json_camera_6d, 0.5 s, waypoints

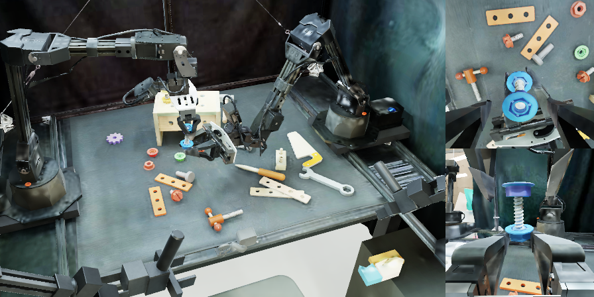R -96 -2 1104, -86 10 -49, -47 -53 71, 23. L -84 -47 1073, 0 79 61, -19 -60 78, 58. Camera 831, 0 -79 -61
{"right": {"position": [-0.096, -0.002, 1.104], "rotation": [0.191, -0.840, -0.509, -0.465, -0.534, 0.706], "gripper": 0.023}, "left": {"position": [-0.084, -0.047, 1.073], "rotation": [-0.982, 0.116, -0.150, -0.189, -0.601, 0.776], "gripper": 0.058}}

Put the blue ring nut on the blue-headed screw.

{"right": {"position": [-0.096, 0.003, 1.107], "rotation": [0.178, -0.839, -0.515, -0.466, -0.533, 0.706], "gripper": 0.014}, "left": {"position": [-0.084, -0.051, 1.073], "rotation": [-0.330, 0.586, -0.740, -0.944, -0.201, 0.262], "gripper": 0.059}}
